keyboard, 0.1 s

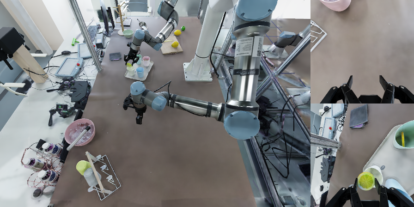R -244 900 1082, -40 91 -14, 86 42 29, 57. L -89 867 491, 0 100 0, 20 0 98, 87. Camera 1028, 0 82 58, 100 0 0

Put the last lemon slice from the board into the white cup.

R> f4 s1 x40
